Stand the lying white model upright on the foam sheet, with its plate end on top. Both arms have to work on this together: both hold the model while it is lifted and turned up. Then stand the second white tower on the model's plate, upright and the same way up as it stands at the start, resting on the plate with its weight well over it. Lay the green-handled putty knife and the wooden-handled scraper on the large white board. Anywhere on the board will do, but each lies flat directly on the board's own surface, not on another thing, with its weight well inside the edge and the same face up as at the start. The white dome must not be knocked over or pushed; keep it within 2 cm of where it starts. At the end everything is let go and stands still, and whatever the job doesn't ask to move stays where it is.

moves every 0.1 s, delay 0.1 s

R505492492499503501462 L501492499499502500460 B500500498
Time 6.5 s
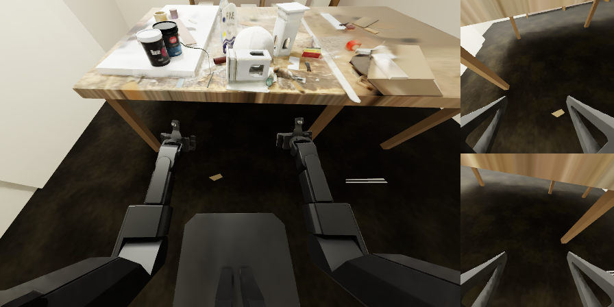C560 R576625357509551586599487498099e581606238 L442627355493553585599515499099e435605237

R510485485499507502462 L501486496497503500460
R513474479501509502475 L502470497498505500460
R513474476500510503500 L500461497498506501467
R513472476501510503500 L498453498499507502483
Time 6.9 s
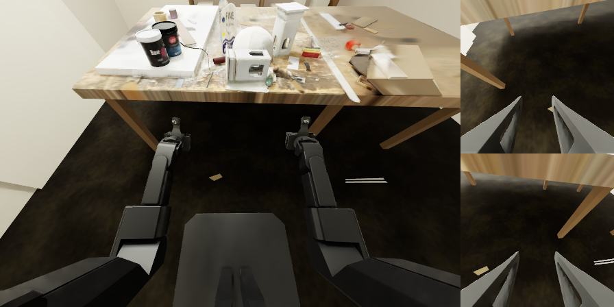C559 R580620346516555582599489489059e580605230 L446622348500558581599512492043e433604233

R514470477502510503500 L500448498499508501495
R514470476501510502500 L498448498499507501500
R514472476500510502500 L497448498499507501500
R514471476501510503500 L499450497498507501500
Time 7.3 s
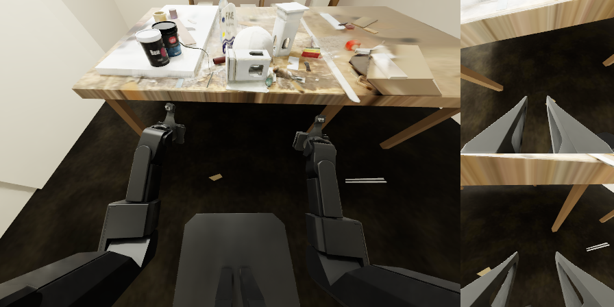C559 R585611337525557578597492475060e577606225 L448606346510563577597510479032e427602237

R515471476501510502500 L499450497499507501500
R516472475501510502500 L499450498499507501500
R515472475501510502500 L498451497498507502500
R516472475500511502500 L499451497498507501500
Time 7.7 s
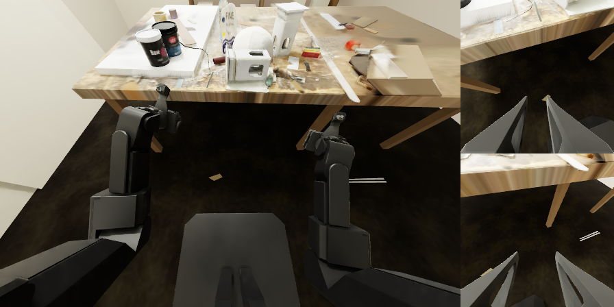C559 R591602328533560573593495463060e575607222 L451589344520568571594507467032e421597245

R515473475500510502500 L499452497498506501500e469474527
R515472476501510502500 L499453497498506501500e464469527
R516471476502511502500 L500456495497508504500
R515470477502511502500 L504456495497508502500
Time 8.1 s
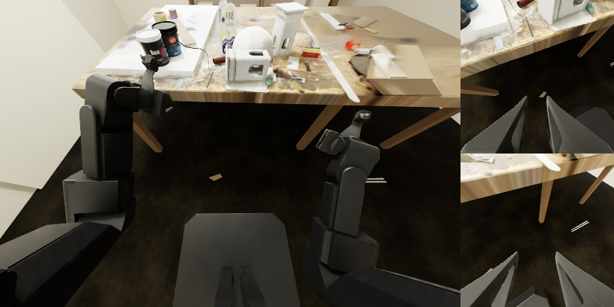C559 R597593318540564566587496451060e574607222 L452571342529571564590502457032e410587256

R515470477501510502500 L502458494497509504500e444433523
R515467479502510502500 L499460494497507505500
R517466479503511501500e491501517 L500463495497506504500
R517468480503510501500e451504531 L503471496498506502500
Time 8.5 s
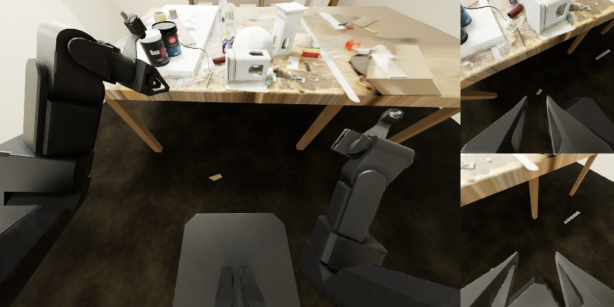C559 R602585308546568558580497439060e571607225 L454554340536574557584499446032e393565265

R514472481503510502500 L500479497499504503500e482462507
R506483488504509505500 L497491497498502502500e487476501
R503491494504506503500e472496520 L493498500499499503500
R506496495501503499500 L497503500
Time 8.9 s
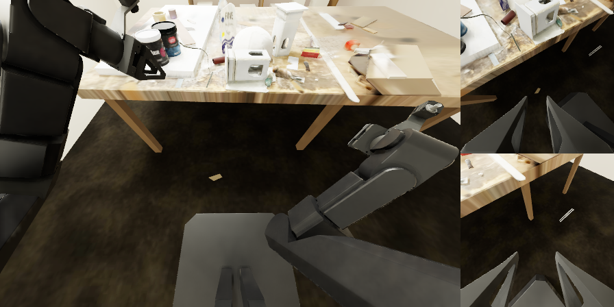C559 R605577304549568555574501433060e550607238 L456545339539575553581499441032e388553269

R504499495 L498503500
R503498496 L498503500
R503499496 L498503500
R503499497 L498504500
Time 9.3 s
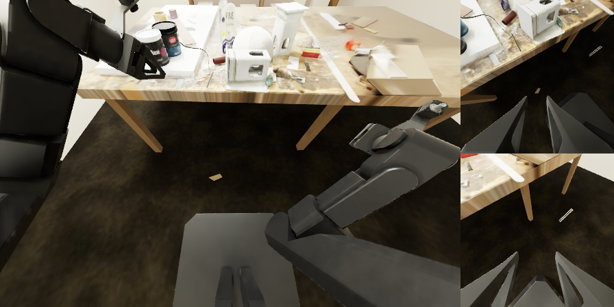C559 R606576303550567555573501432060e550607238 L456545339539575553581499442032e388553269

R502500498 L498503500
L498502500
L498502500
L498501500
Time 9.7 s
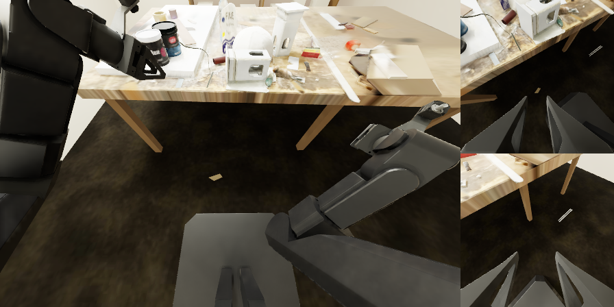C559 R606576302551567554573500431060e550607238 L456545339539575553581499442032e388553269

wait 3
B505499505
B510499509
B515499514
B519498516
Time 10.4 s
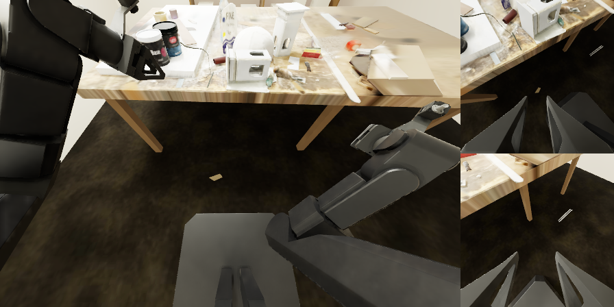C559 R606576303551567554573500432060e550607238 L455546339538576553581500442032e388553269

B520498517
B521497517
B521497517
B521497517
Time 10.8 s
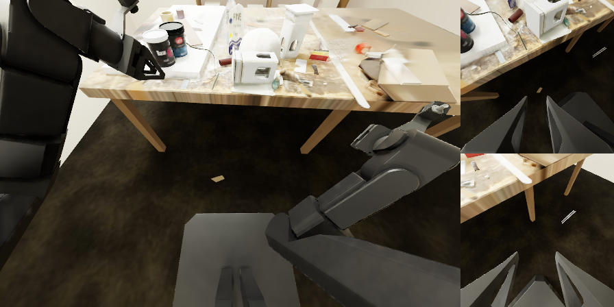C560 R601578304550567554573500432060e545609239 L449548339538576554582500443032e383555268

B521497517
B520497517
B520497517
B520497517
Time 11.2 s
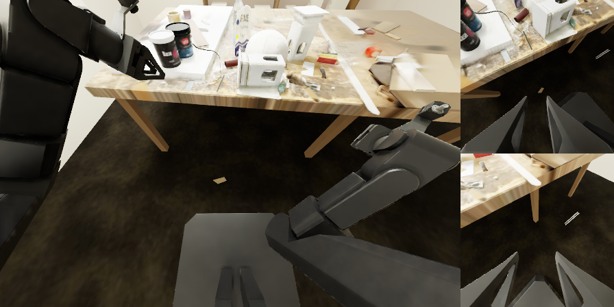C559 R604577304550567555574500432060e549608239 L452546339538576554582500443032e386554268

B520497517
B521497517
B521497518
B521497518
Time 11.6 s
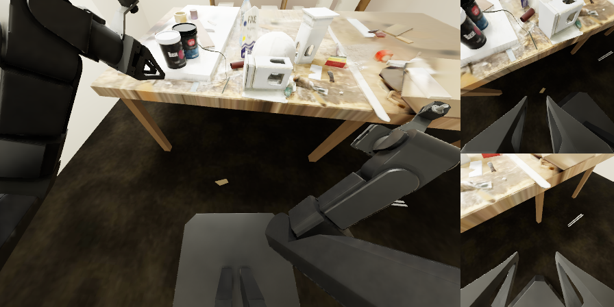C560 R605576304550567554573500432060e549607239 L454545340538576553582500442032e387553269

B521497518
B520497517
B520498517
B520498517
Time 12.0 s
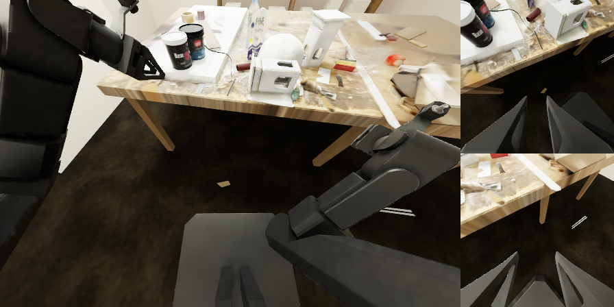C560 R602577308550567555574500432060e547607243 L451546343538576554582500443032e384553272

B520498517
B521498517
B521498517
B521499517
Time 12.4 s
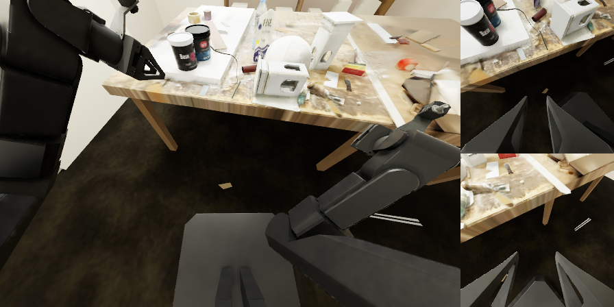C559 R600576309550567554573500432060e544606244 L448545344538576553582500442032e381552274

B521499517
B521499517
B521499517
B521499517
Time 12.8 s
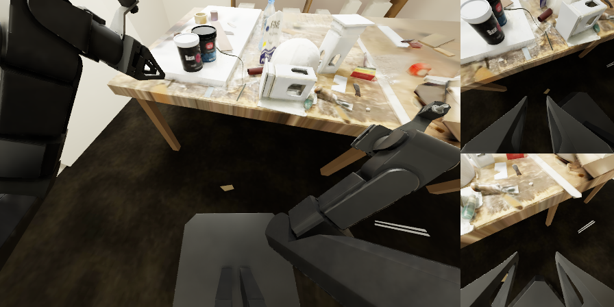C560 R604580305550567555574500433060e549610239 L453549339537576554582500443032e387556268

B521499517
B521499517
B521499517
B521499517
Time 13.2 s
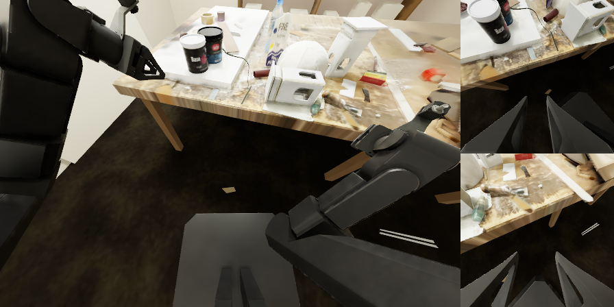C560 R604578305550567555574500433060e549608240 L453547340537576554582500443032e387554268

B521499518
B521500517
B521500518
B521500517
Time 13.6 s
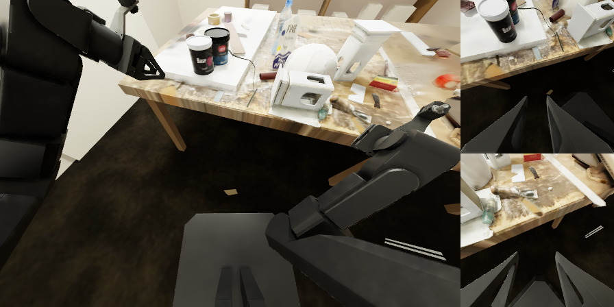C559 R604578305550567554573500432060e548608240 L453547341538576553582500443032e386554270

B521499517
B521499517
B521499517
B521499517
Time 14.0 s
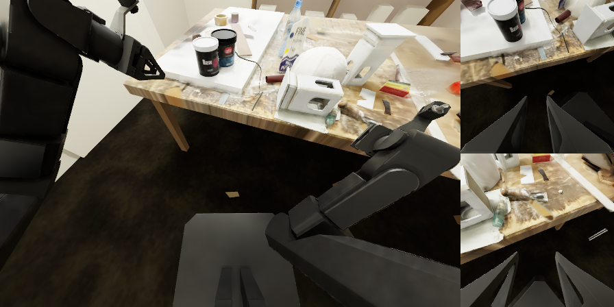C560 R604578303550567554573500432060e549609238 L453547339538576553582500443032e386555268

B521499518
B521499518
B521499517
B521499517
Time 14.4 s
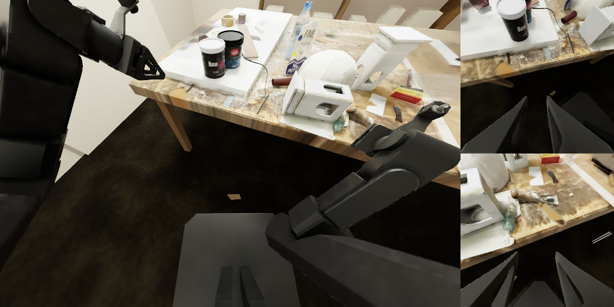C559 R600580302550567554573500432060e544611237 L448550337538576554582500443032e382557266

B521499517
B521499517
B521499517
B521499517
